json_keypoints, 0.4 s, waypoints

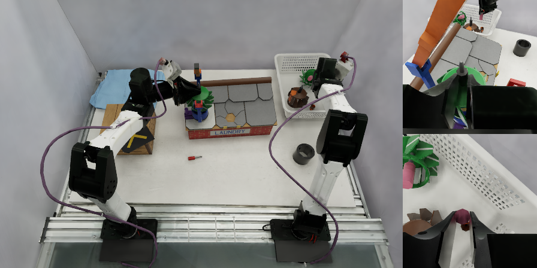R 544 -478 120, 56 -57 -60, -74 -67 -6, 19. L 416 56 294, 36 -93 -2, -93 -36 0, 15. Camera -157 10 958, 51 3 -86, 1 -100 -4
{"right": {"points": [476.3, -409.1, 192.1, 557.8, -464.9, 121.2, 529.2, -490.6, 119.1]}, "left": {"points": [373.7, 168.4, 296.7, 400.1, 50.1, 294.1, 432.7, 62.5, 294.0]}}

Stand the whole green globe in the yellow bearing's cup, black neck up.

{"right": {"points": [476.6, -409.7, 192.9, 554.1, -468.7, 121.3, 532.7, -487.9, 119.8]}, "left": {"points": [374.2, 168.2, 296.8, 408.0, 52.6, 294.5, 426.7, 59.8, 294.4]}}
